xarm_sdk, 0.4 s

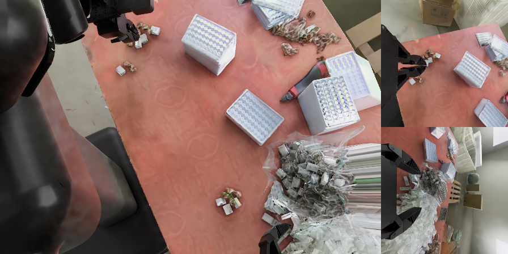R 367 -339 188, 79 21 -57, 25 -97 0, 94. L 242 303 87, 32 2 -95, -36 -92 -14, 0. Camera 167 -207 952, 12 24 -96, 90 -44 0
right.set_servo_cartesian([367.2, -338.9, 187.6, 180.0, -55.0, 14.7])
right.set_gripper_position(850)
left.set_servo_cartesian([242.3, 302.9, 87.3, -171.6, -16.7, -23.8])
left.set_gripper_position(0)

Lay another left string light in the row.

left.set_servo_cartesian([260.9, 312.7, 86.7, -172.4, -15.9, -26.4])
left.set_gripper_position(133)
